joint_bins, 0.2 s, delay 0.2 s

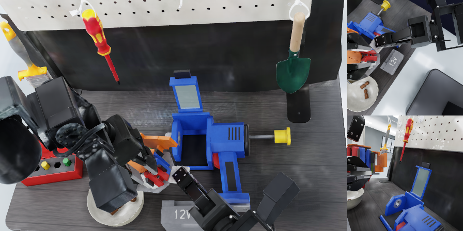R joints -22 -44 77 -96 -122 -20 16, 429 -48 165, 72 67 -18, 1 -27 -96, 7. L joints -53 33 -75 -102 -24 8 -75, 412 9 230, 2 -27 -96, -57 79 -23, 22. Camera 154 -200 856, 49 23 -84, 12 -97 -19

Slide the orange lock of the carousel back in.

128 128 128 128 128 128 128 0 130 119 132 131 128 158 126 52
